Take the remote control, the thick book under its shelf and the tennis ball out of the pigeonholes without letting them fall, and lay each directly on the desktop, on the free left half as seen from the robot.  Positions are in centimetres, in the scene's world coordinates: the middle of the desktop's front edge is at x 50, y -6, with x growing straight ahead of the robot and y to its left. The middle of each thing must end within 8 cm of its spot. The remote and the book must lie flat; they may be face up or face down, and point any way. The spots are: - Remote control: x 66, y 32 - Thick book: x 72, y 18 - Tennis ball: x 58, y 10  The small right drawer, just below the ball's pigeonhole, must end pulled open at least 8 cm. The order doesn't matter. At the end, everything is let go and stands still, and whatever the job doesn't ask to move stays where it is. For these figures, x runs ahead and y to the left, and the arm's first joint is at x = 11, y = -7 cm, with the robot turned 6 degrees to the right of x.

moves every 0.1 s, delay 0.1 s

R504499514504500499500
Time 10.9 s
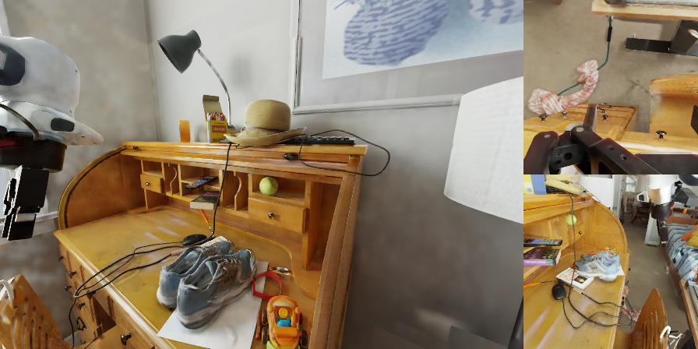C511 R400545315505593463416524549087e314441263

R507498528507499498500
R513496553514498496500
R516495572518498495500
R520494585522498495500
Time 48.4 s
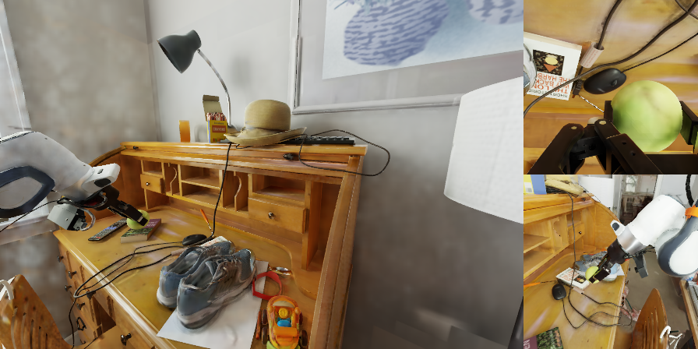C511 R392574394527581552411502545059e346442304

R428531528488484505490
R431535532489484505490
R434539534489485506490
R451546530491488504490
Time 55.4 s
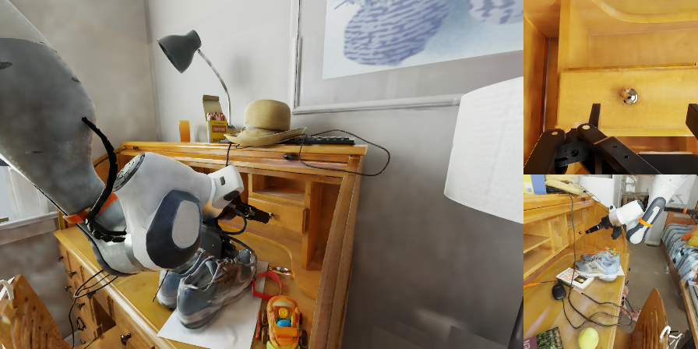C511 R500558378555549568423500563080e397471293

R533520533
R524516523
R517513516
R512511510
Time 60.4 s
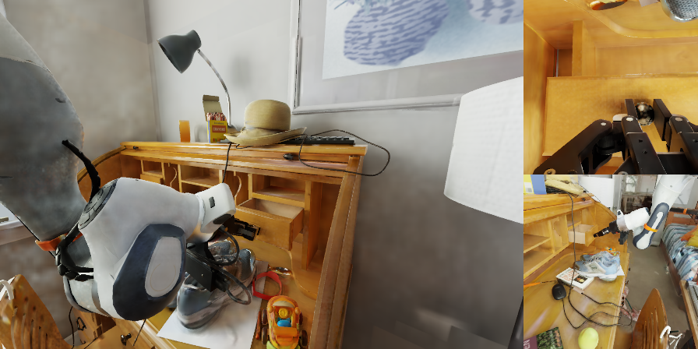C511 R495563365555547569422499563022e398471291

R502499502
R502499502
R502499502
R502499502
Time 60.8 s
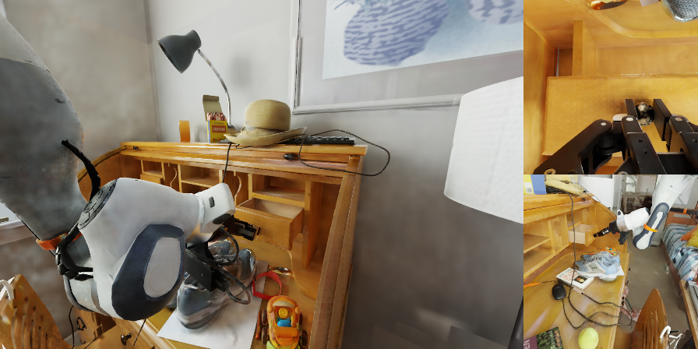C511 R495563365555547569422500563022e398471291

R502499502
R502499502
R495494493500500499540
R488488485500500499540
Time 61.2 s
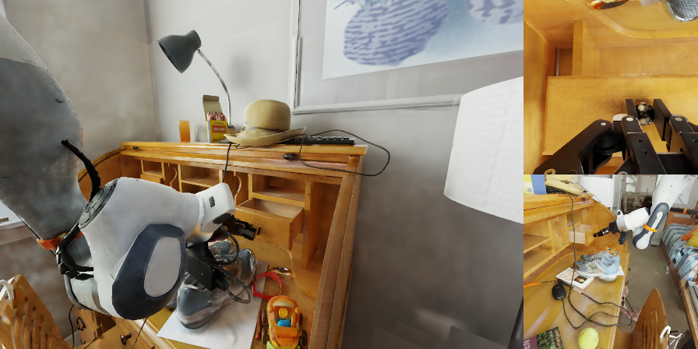C511 R495563365555547569422500563022e397470290

R482483476501500500540
R475481470501500501540
R474485471500500501540
R474489474500499502537
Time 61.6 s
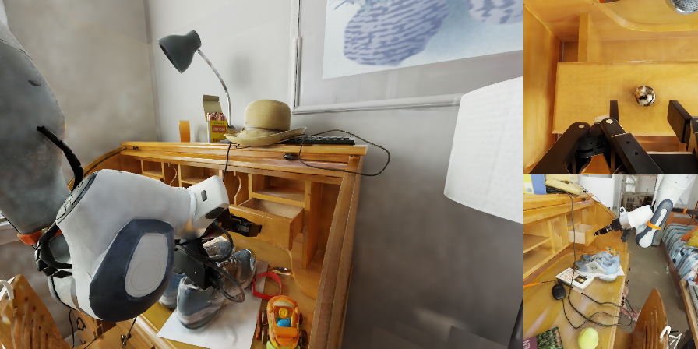C511 R492557360557546568423501564060e394466288

R478495483500499502527
R483499489500499502518
R487502494500499502508e497496494
R490504495e499499495
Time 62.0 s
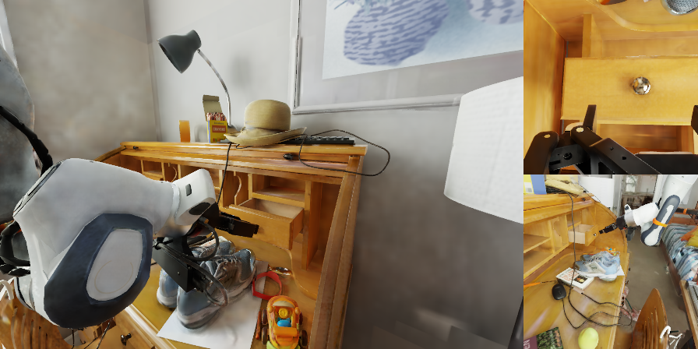C511 R489555357557546568423502564087e391462286

R492504496
R493505495
R494503497
R495501499
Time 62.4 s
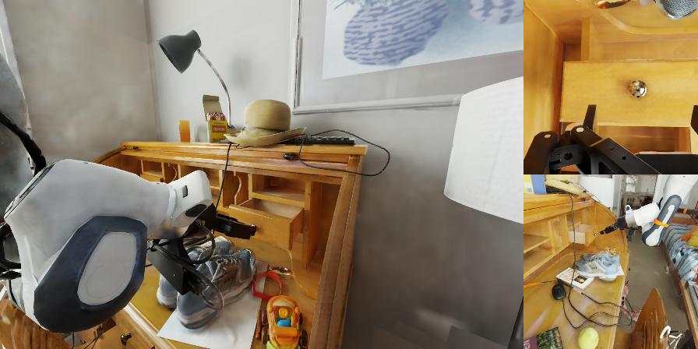C511 R488556356556547568423501563087e391462286

R497499500
R499498500
hold
hold
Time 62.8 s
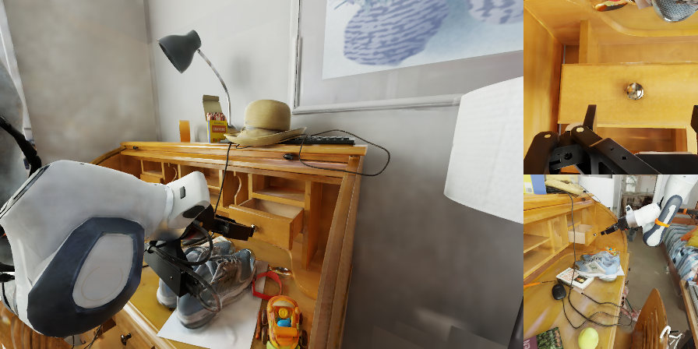C511 R487556355556547568422501563087e391462285

hold
hold
hold
hold
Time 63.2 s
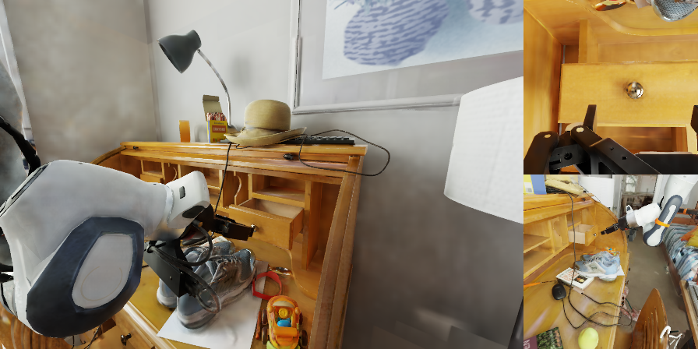C511 R487556355556547568422500563087e391462285

hold
hold
hold
hold
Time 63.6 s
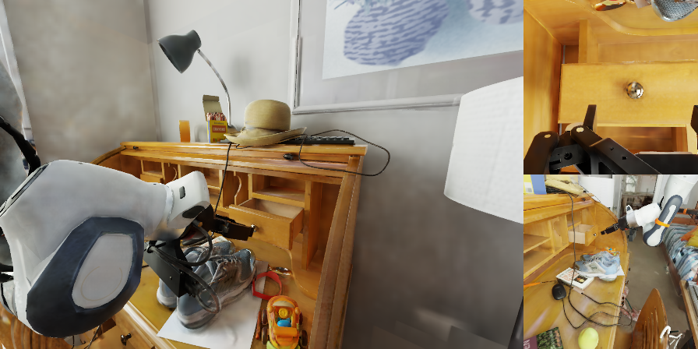C511 R487556355556547568422500563087e391462285

hold
hold
hold
hold
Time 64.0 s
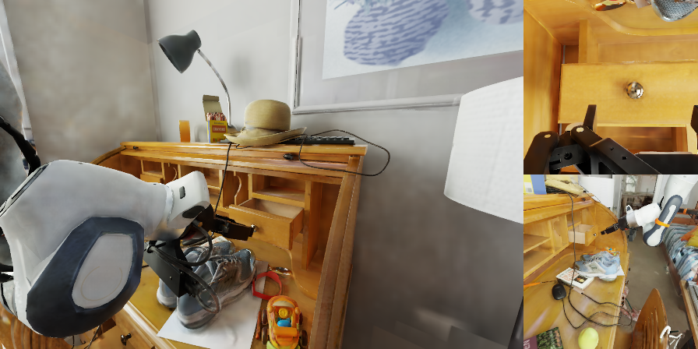C511 R487556355556547568422500563087e391462285

hold
hold
hold
hold
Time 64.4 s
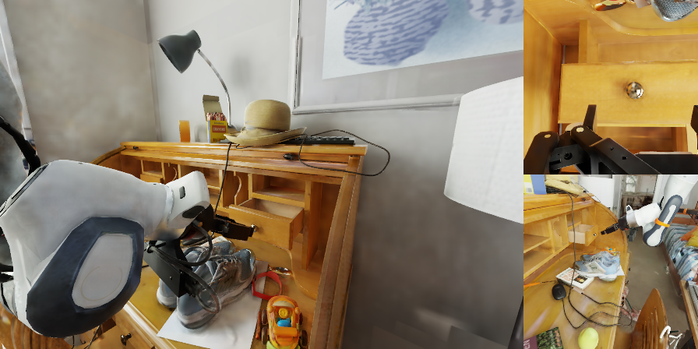C511 R487556355556547568422500563087e391462285

done
